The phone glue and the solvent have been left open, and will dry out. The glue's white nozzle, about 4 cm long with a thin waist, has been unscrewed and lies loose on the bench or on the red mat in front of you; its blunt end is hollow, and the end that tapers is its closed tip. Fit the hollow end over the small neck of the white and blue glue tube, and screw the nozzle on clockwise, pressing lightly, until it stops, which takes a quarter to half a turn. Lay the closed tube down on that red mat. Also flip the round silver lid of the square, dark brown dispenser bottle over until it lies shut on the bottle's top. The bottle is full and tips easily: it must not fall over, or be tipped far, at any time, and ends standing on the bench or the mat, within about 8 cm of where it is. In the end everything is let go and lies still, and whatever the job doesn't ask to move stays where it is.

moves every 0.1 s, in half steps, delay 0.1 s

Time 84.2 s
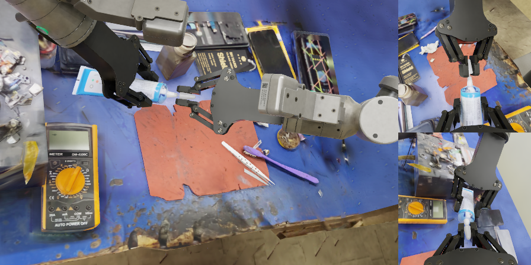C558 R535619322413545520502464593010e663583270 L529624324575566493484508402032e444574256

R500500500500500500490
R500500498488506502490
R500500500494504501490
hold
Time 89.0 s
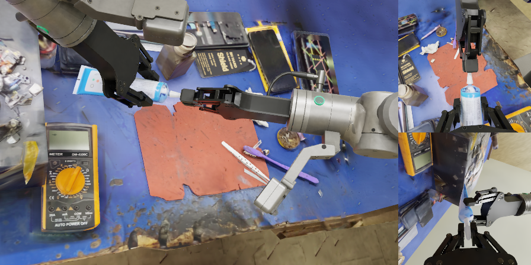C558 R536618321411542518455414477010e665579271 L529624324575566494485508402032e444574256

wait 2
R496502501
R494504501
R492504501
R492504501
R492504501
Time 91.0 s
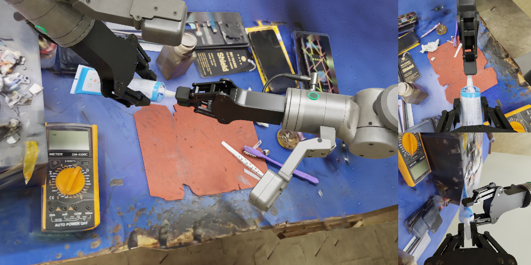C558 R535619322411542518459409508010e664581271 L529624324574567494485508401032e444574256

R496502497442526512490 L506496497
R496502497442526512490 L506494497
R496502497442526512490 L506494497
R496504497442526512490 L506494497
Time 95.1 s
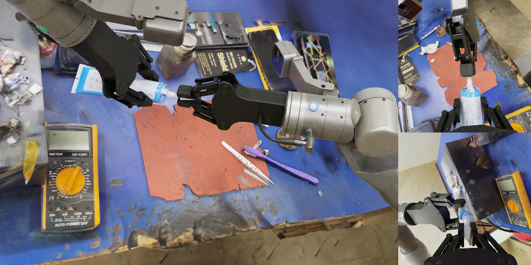C558 R535620322412543519537589472010e645613250 L529624324575566493484508402032e444574256

R502500498
R504500497
R508498497e486512484
R508498497e480516481
R504498499 L496504503
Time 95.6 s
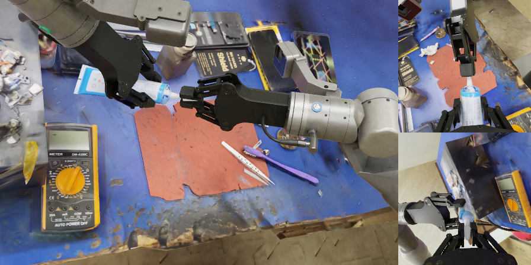C558 R536619321411543519537589472010e644614249 L530623323575565493484508402032e445574256

L494504503
L494504503
L494504503
L494504503
L494504503
L494504503
L494504503
R498502502 L494504503
R494504503 L494504503
R496504501500500500519 L494504503
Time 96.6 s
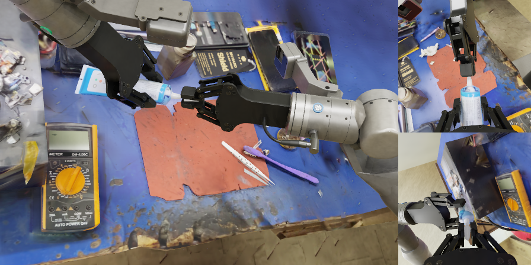C558 R536619322412543519537589471010e642615248 L530623323575566493484508402032e444574256

R498502500500500500519e487508494 L496502501e496490499
R498502500500500500516e487508494 Le496490499
L504498497
L504498497
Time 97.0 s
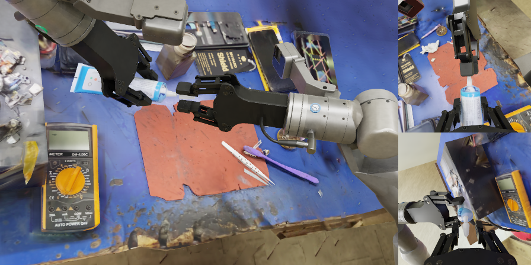C558 R536619321412543519537589472027e640616247 L529624324575566494485508401032e444573256

L504500497
L504500497
R512494498506496499500
R523488495514494498500
R539482495525490495500
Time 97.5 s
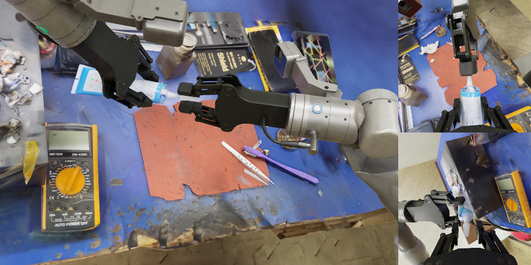C558 R538618321411542519538590477027e642615247 L529624324575566493484508402032e444573256

R545480492529486492500e528488486 Le496482501
R559480494531486492500e537482483 L519514507499494506490e504482513
R567478495531486494500 L532532514498488512490
R575482496527490493500 L553540513496486514490
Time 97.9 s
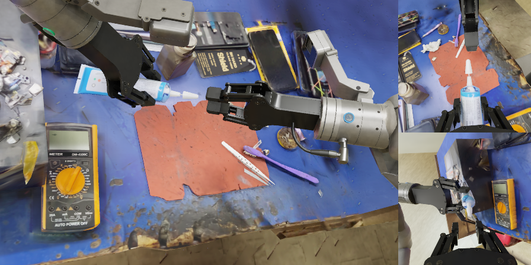C558 R549614319411542518543590501027e649611244 L533626326573569497489507401032e446572259

R575482498523492493500 L556542516496486516490
R567486499519492494500e564448486 L553540513496488514490
R568486501519492494500e566444489 L553540513496488514490
R575492498519490490500 L552546515496486514490
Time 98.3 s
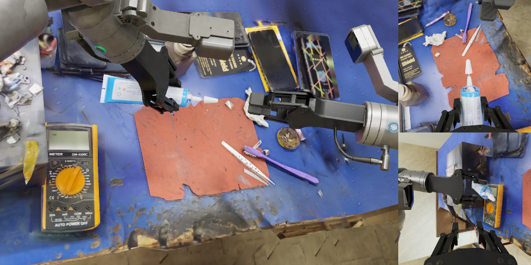C558 R562610319411541519545587519027e659604240 L543634329565576503499504400032e452574265

R570490501517492494500 L553544513496486514490
R570486503517494496500e525476477 L551546515494486513490
R570484501519494496500e551442479 L552546515496486514490
R571490499519492494500 L549546514496486514490
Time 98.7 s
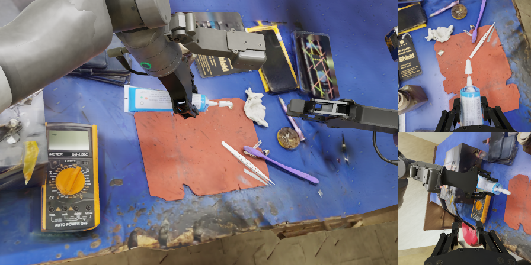C558 R576606319411541519545583534027e665598236 L554643333557582507510502401032e462577271

R557496497513494494500 L543552512496488512490
R544494500509496495500e528458488 L539562511497490510490
R536494499508496497500e525460491 L531562506497492510490
R522500501 L522564505497496506490
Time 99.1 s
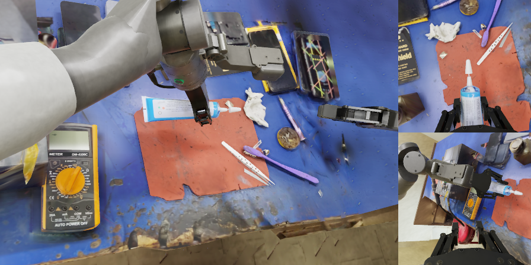C558 R586604319411542519546578543027e672589233 L562653335550586510517501401032e472581275

R506502501 L514562504
Re522460503 L508558501
Re526448503 L508546501500498502490
R503508494 L506538501
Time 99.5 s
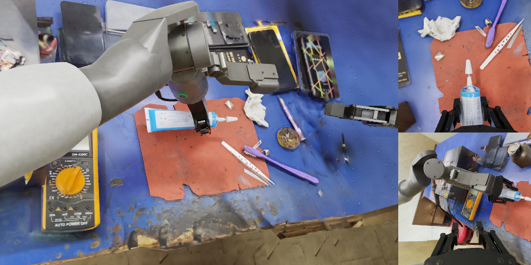C558 R587604319411542520546578543027e675583232 L565664336549586510518501402032e478585275

R501504496 L502532500
Re519454507 L500526500
Re525438509 L500522502
R501506496 L502518500
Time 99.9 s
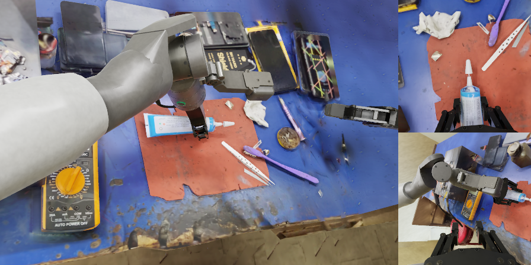C558 R587604319411542520546578543027e677579233 L566668336549587510518501402032e481587275

L500514500
Re513456508 L498514500
Re515450510 L498516502
R500504498 L498516500
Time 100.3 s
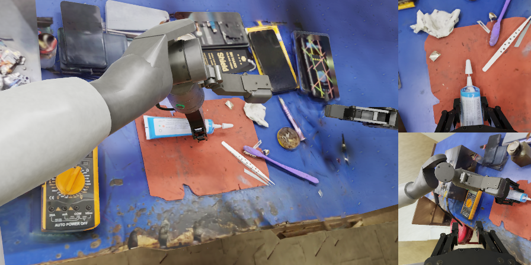C558 R587605319412542519547577543027e679573233 L566671336549587510518501402032e482588275

L498512500
R498496500 L498506502
Re505478505 L498504502
Re505480505 L498504500
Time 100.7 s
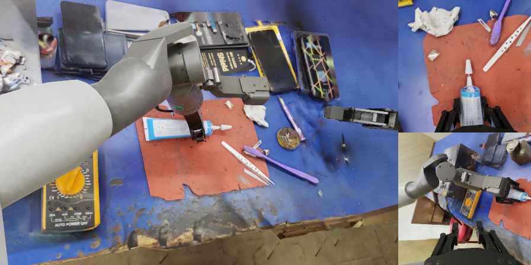C558 R587605319411542519546578543027e680571234 L566672336549587510518501402032e483589274

L498504500
L498504500
L498502500
hold
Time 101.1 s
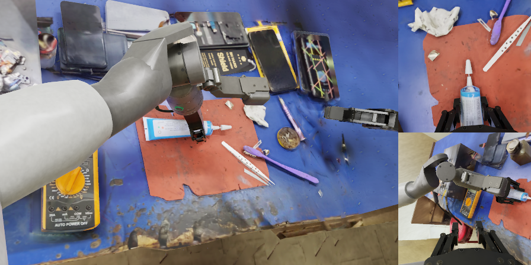C558 R587605319411542519546578543027e680569234 L566672336549587510518501402032e483589275

hold
hold
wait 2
L498502500500500502514
L498502500500500502513
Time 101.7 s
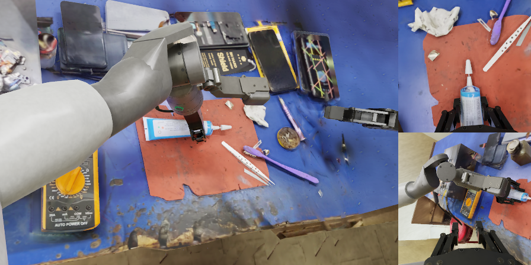C558 R587605319411542519546578543027e680569234 L566672336549587510518501402032e483589275

L498502500500500500511
hold
hold
hold
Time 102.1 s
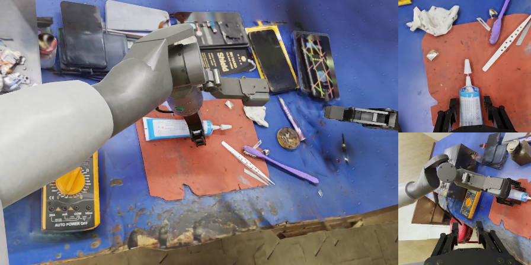C558 R587605319411542519546578543027e680569234 L566672336549587510518501402043e482588275

hold
L498480502
L500460502
L482430500
L465414493
L452410496
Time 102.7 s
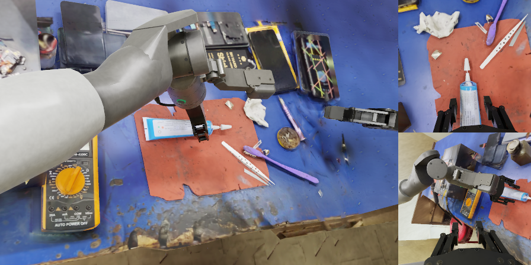C558 R587605319411542519546578543027e680569234 L562661335548587510518500402043e476584275

L454410494
L474444497
L494478501
L503498496
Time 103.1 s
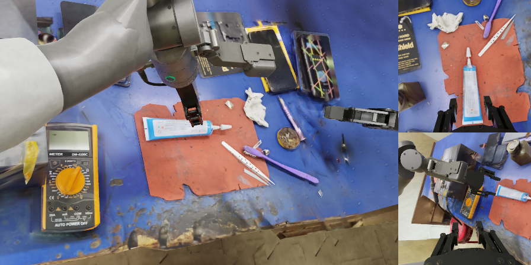C558 R587605319411542519546578543027e680569234 L556650335549587510518501402043e468579274

hold
hold
hold
hold
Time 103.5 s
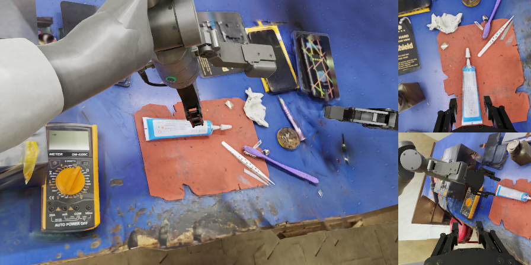C558 R587605319411542519546578543027e680569234 L556650335549587510518501402043e468579274

hold
hold
hold
hold
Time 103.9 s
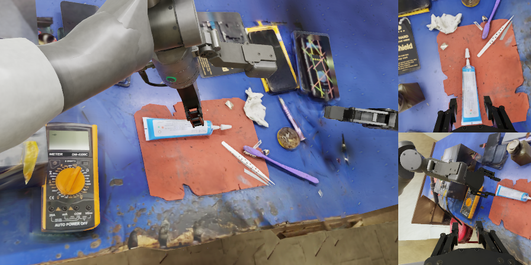C558 R587605319411542519546578543027e680569234 L556650335549587510518501402043e468579274

hold
hold
hold
hold
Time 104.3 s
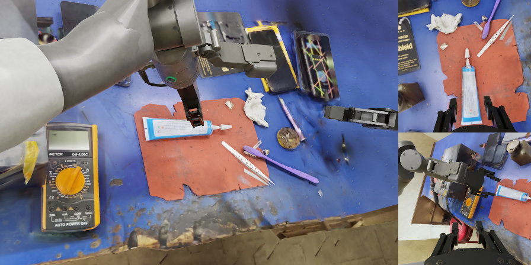C558 R587605319411542519546578543027e680569234 L556650335549587510518501402043e468579274

done
